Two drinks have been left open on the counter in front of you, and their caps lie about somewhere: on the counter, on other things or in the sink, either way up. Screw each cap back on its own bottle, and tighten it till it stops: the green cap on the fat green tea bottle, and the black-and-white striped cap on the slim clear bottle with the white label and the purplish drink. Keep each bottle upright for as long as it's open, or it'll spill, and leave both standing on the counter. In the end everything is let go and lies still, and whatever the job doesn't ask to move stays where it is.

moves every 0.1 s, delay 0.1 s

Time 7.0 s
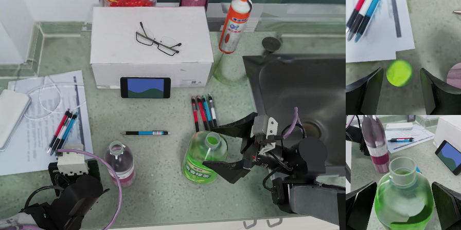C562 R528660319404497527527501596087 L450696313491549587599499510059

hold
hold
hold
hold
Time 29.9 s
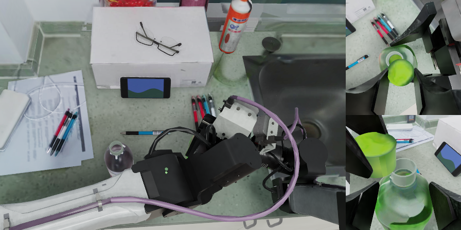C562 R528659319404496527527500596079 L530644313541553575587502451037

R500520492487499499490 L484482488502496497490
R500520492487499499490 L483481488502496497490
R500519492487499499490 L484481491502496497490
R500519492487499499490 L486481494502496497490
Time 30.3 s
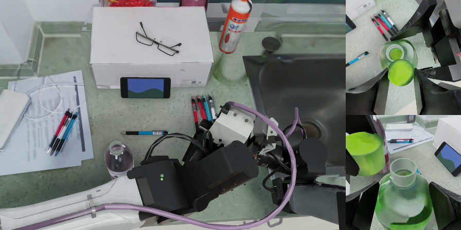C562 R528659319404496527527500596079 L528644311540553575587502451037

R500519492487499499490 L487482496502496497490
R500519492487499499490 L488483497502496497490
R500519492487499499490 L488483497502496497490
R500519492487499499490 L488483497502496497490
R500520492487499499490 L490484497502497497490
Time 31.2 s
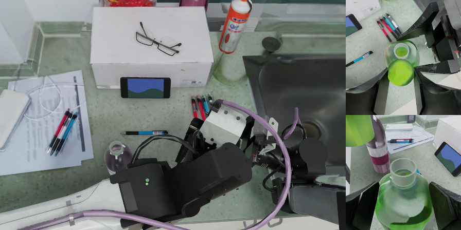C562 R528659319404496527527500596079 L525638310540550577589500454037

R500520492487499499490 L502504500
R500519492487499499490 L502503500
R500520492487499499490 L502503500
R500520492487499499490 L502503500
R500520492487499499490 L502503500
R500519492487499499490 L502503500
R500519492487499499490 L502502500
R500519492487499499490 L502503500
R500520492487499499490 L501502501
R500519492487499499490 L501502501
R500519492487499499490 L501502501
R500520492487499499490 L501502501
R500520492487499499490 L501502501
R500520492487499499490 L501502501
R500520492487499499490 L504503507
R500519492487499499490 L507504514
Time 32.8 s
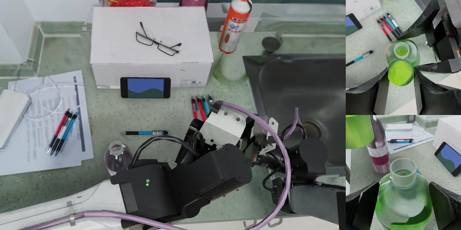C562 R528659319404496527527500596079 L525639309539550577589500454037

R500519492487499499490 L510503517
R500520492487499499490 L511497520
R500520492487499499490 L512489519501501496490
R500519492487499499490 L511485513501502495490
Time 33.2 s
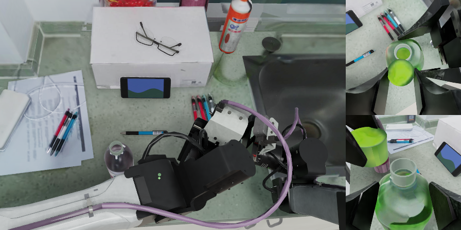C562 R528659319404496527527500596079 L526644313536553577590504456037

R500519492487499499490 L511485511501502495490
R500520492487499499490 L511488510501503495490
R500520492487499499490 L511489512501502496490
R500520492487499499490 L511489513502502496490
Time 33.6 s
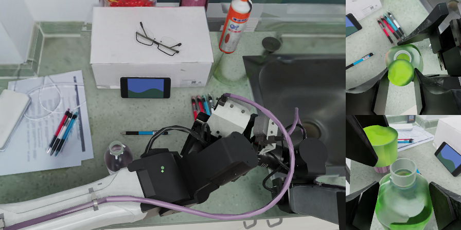C562 R528659319404496527527500596079 L527644315536553577590503456037

R500519492487499499490 L512488514502502496490
R500519492487499499490 L510487511502502495490
R500520492487499499490 L509487509501502495490
R500520492487499499490 L508487506501502495490
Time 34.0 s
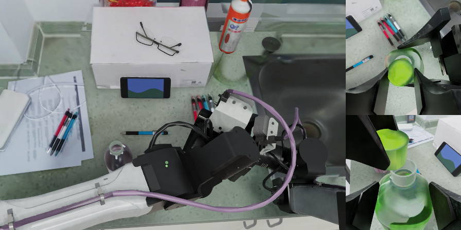C562 R528659319404496527527500596079 L528645317536553577590503456037

R500520492487499499490 L508487506501502496490
R500520492487499499490 L507487506502502496490
R500520492487499499490 L507487505502502496490
R500519492487499499490 L505489504501502496490
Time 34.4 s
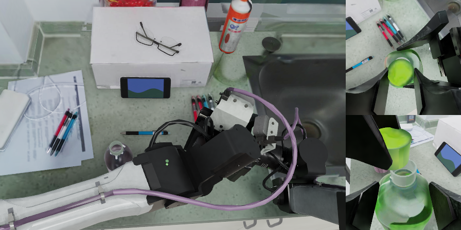C562 R528659319404496527527500596079 L529644318537552577589502455037

R500520492487499499490 L504491503501502497490
R500520492487499499490 L503493502
R500520492487499499490 L502496501
R500520492487499499490 L501498500
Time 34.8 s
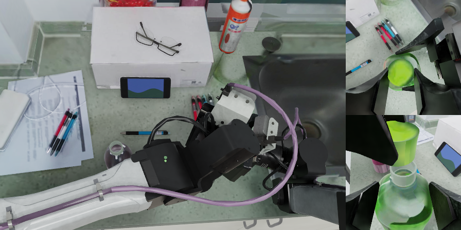C562 R528659319404496527527500596079 L530642319539551577589501454037

R500520492487499499490
R500520492487499499490
R500520492487499499490
R500520492487499499490 L499502499
R500520492487499499490 L499505500
R500520492487499499490 L499506499
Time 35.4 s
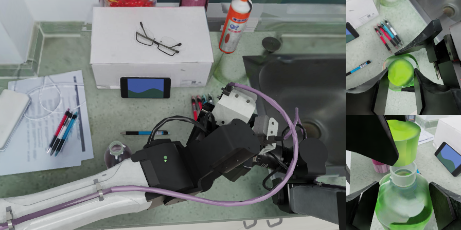C562 R528659319404496527527500596079 L530641319540550577589500454037

R500520492487499499490 L498510499
R500520492487499499490 L497514499
R500520492487499499490 L496516498
R500520492487499499490 L496517498
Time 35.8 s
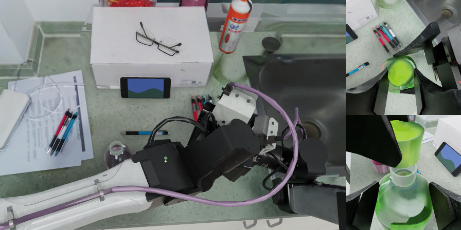C562 R528659319404496527527500596079 L531642319541549577589499454037

R500520492487499499490 L496517498
R500520492487499499490 L496516498
R500520492487499499490 L496516498
R500520492487499499490 L496516498
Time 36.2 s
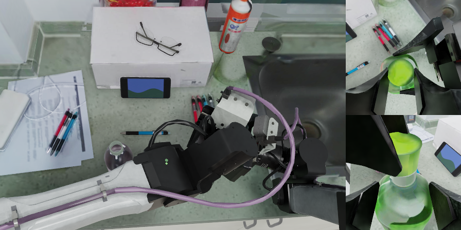C562 R528659319404496527527500596079 L531644319541549577589499454037

R500520492487499499490 L496515498
R500520492487499499490 L496516498
R500520492487499499490 L495519497499499503490
R500520492487499499490 L494520496498499503490
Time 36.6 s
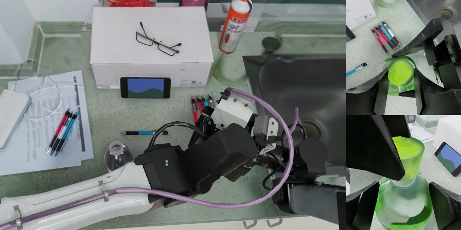C562 R528659319404496527527500596079 L532645320542548577589498454037

R500520492487499499490 L492524496498499504490
R500520492487499499490 L491527495497499505490
R500520492487499499490 L489528495497499507490
R500520492487499499490 L487532494496499508490
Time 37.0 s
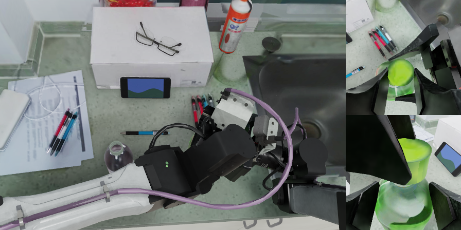C562 R528659319404496527527500596079 L533644321544544578588495453037

R500520492487499499490 L486535493496499509490
R500520492487499499490 L486536493495499510490
R500520492487499499490 L484537492495499511490
R500520492487499499490 L483537491494500512490
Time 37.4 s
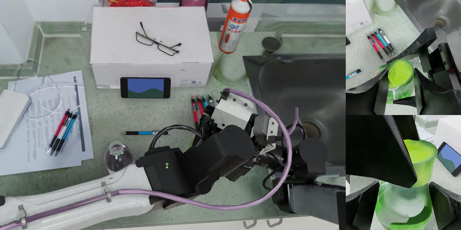C562 R528659319404496527527500596079 L535644321545542579588493454037

R500520492487499499490 L483537491494500512490
R500520492487499499490 L482537491494500512490
R500520492487499499490 L482537490493500512490
R500520492487499499490 L482537490493499513490
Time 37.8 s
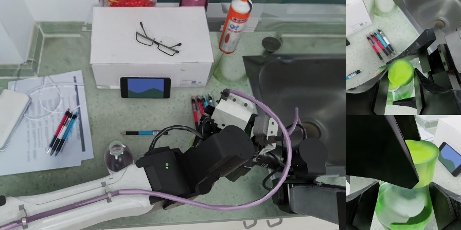C562 R528659319404496527527500596079 L535644321545541579588493453037

R500520492487499499490 L482537490493499513490
R500520492487499499490 L482537490493499513490
R500520492487499499490 L482537490493500513490
R500520492487499499490 L500500500500500500490
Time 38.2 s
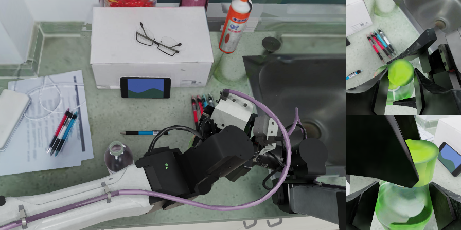C562 R528659319404496527527500596079 L535644321545541580588493454037

R500520492487499499490
R500520492487499499490
R500520492487499499490
R500520492487499499490 L496499498497500505490
R500520492487499499490 L493497496495500509490
R500520492487499499490 L489497495494500510490
R500520492487499499490 L487501494494500509490
R500520492487499499490 L487508494495500508490
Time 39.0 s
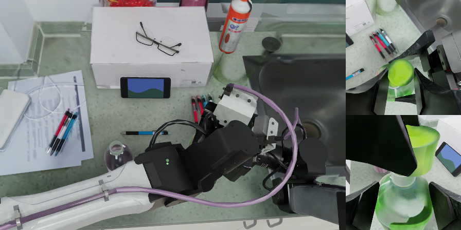C562 R528659319404496527527500596079 L534641321543544578588496454037

R500520492487499499490 L488510494496499506490
R500520492487499499490 L490506495498499504490
R500520492487499499490 L491504496
R500520492487499499490 L492506497
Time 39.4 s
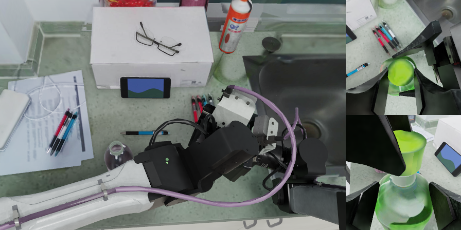C562 R528659319404496527527500596079 L532643320541548577588499453037

R500520492487499499490 L492509497
R500520492487499499490 L493508497
R500520492487499499490 L495504498
R500520492487499499490 L496503496
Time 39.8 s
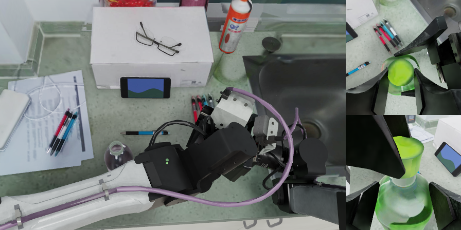C562 R528659319404496527527500596079 L531646320540549577589500454037

R500520492487499499490 L497501495
R500520492487499499490 L498499495
R500520492487499499490 L498498495
R500520492487499499490 L498498495
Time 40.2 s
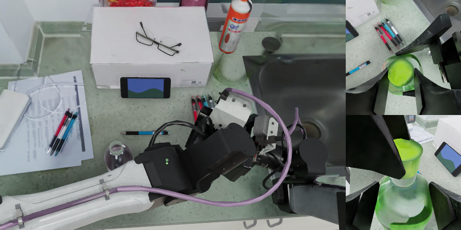C562 R528659319404496527527500596079 L530647320539550577589501454037

R500520492487499499490 L498498496
R500520492487499499490 L498496497
R500520492487499499490 L497495497
R500520492487499499490 L497495497
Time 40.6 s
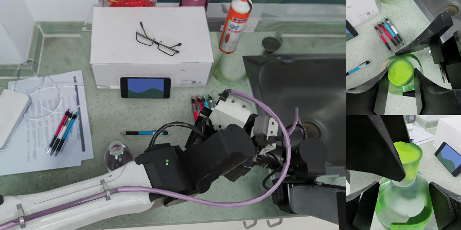C562 R528659319404496527527500596079 L530648320539550577589501454037

R500520492487499499490 L497495498
R500520492487499499490 L497497498
R500520492487499499490 L498500498
R500520493487500499490 L499502499
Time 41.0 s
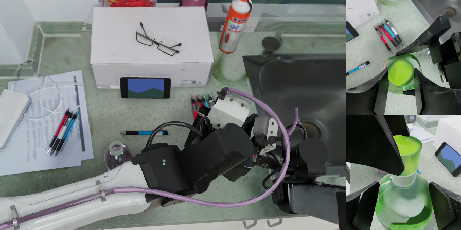C562 R528659318404496526526500596079 L529645320540549578589500455037

R500520492487499499490 L501503500
R500520492487499499490 L501504500
R500520493487500499490 L501504500
R500520493487500499490 L501503500
R500520493487500499490 L501503500
R500520492487499499490 L501503500
R500520492487499499490 L501503500
R500520492487500499490 L501503500
R500520492487499499490 L501503500
R500520492487499499490 L501503500
R500520492487499499490 L501503500
R500520493487500499490 L501506500
R500520493487500499490 L501509500
R500520492487499499490 L501509500
R500520492487499499490 L502512500
R500520493487500499490 L502515500
R500520492487499499490 L502516499
R500520492487499499490 L502519500
R500520492487499499490 L501521499
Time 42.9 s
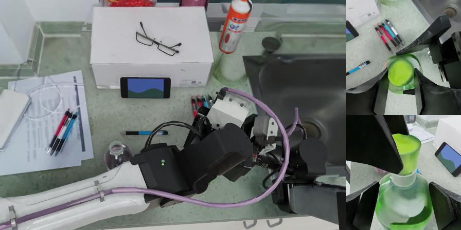C562 R528659318404496526526500596079 L529645320540549578589499455037

R500520492487499499490 L501522499
R500520492487499499490 L500523499
R500520493487500499490 L500523499
R500520493487500499490 L499522499
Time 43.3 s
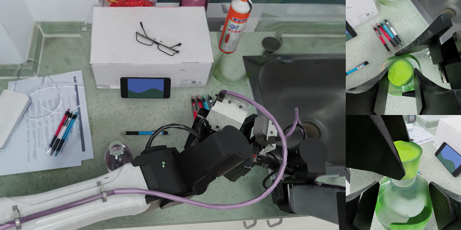C562 R528659318404496526526500596079 L530648320540548578589499455037

R500520493487500499490 L499522498
R500520493487500499490 L500521499
R500520492487499499490 L500519499
R500520492486499499490 L499517499
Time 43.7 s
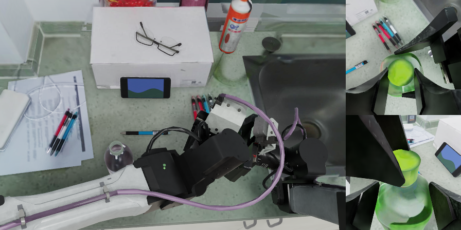C562 R528659318404496526526499597079 L530650320540549578589499455037

R500520493486500499490 L499515499
R500520493486500499490 L499514499
R500520493486500499490 L499513499
R500520493486500499490 L499513499
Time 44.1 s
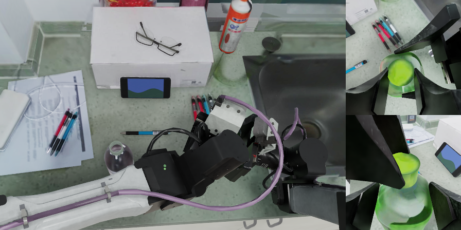C562 R528659318404496526526499597078 L530651320540549578589499455037

R500520493486500499490 L499512499
R500520493487500499490 L499512498
R500520492487499499490 L499512498
R500520492487499499490 L499512498
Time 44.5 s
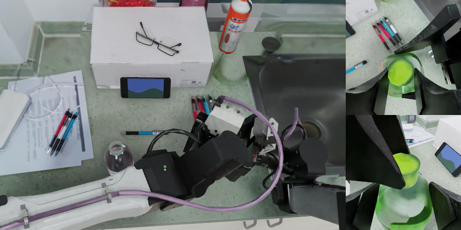C562 R528659318404496526526499596078 L530651320540548578589499455037

R500520493487500499490 L500512498498509502490
R500520493487500499490 L500512498498518502490
R500520493487500499490 L501512497498525502490
R500520492487499499490 L503511495498531502490
R500520492486499499490 L503511494498532503490
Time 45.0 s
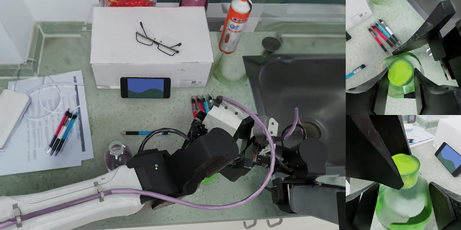C562 R528659318404496526526499596078 L530652320547547575585498447037

R500520493486500499490 L503510494498534503490
R500520493487500499490 L503510494499534503490
R500520493487500499490 L502510493499534503490
R500520492487499499490 L502510493500534502490
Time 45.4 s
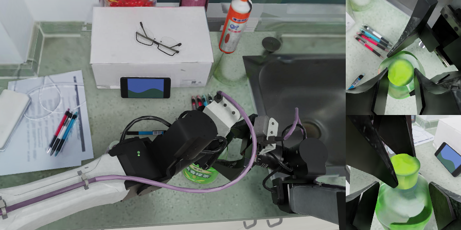C562 R528659318404496526527499596078 L531652320567548556565498424037

R500520492487499499490 L502511493500534502490
R500520492487499499490 L502511493500534502490
R500520492487499499490 L502510493500534502490
R500520492487499499490 L502510493500534502490
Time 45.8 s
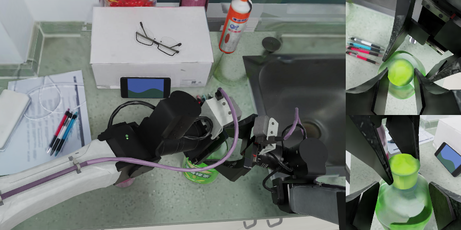C562 R528659318404496526527499596078 L531652319579548538544498410037

R500520492487499499490 L501510492499534503490
R500520492487499499490 L501510492499534502490
R500520492486499499490 L501510492499534502490
R500520492487499499490 L501510492500534501490
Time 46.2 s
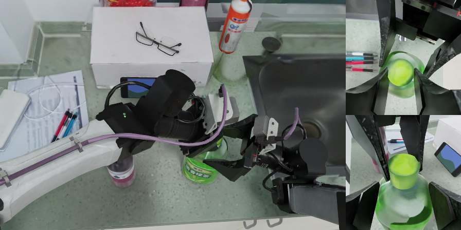C562 R528659319404496527527499596078 L531652319587549510512498401037

R500520492487499499490 L500510492500534501490
R500520492487499499490 L500510492500534501490
R500520492487499499490 L499510492500534500490
R499520492487499499490 L498511492500533500490
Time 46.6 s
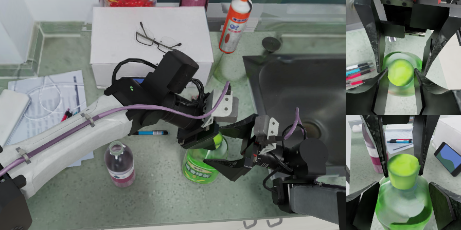C562 R528659319404496527527500596078 L531652318585550484483498402037

R499520491487498499490 L497511492500533499490
R499520490487498499490 L497511492500525499490
R498521490488498499490 L496511492500516498490
R498521488488497499490 L500500500500500500490
